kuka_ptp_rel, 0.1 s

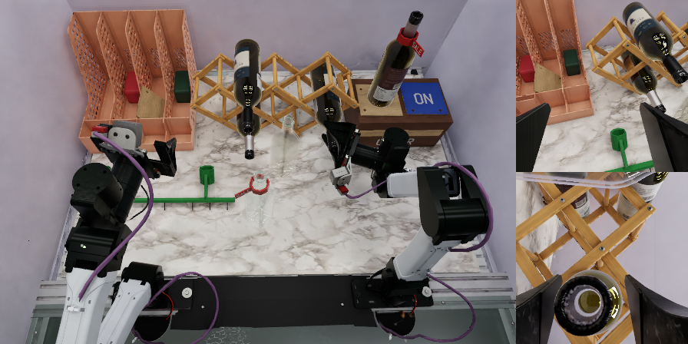R joints 2 98 34 55 -63 -101, 395 -151 152, 41 91 -7, -2 9 100, 60. L joints -10 31 48 -17 3 0, 249 256 339, 98 -20 0, -20 -98 0, 86. Camera -170 42 941, 49 -1 -87, -1 -100 0

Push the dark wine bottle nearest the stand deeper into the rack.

R: PTP_REL {A1 0.10, A2 0.08, A3 -0.19, A4 -0.17, A5 0.05, A6 0.21}
R: GRIP(16.8)
L: GRIP(86.2)
